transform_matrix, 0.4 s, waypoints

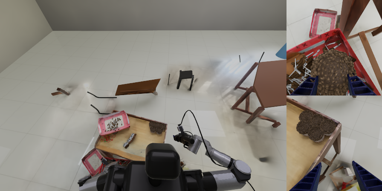R 384 -239 203, 59 26 -77, 34 -94 -5, 60. L 166 431 -96, 30 47 -83, 85 -53 0, 49. Camera -45 49 1302, 63 3 -77, 3 -100 -1
right matrix: 0.733 0.345 0.586 0.384 0.237 -0.937 0.255 -0.239 0.637 -0.048 -0.769 0.203; gripper: 0.060
left matrix: 0.434 0.850 0.298 0.166 0.705 -0.526 0.475 0.431 0.561 0.004 -0.828 -0.096; gripper: 0.049

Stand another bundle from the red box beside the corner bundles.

right matrix: 0.703 0.378 0.602 0.370 0.280 -0.926 0.254 -0.255 0.653 -0.010 -0.757 0.222
left matrix: 0.452 0.831 0.324 0.171 0.699 -0.555 0.451 0.421 0.555 0.022 -0.832 -0.076; gripper: 0.006
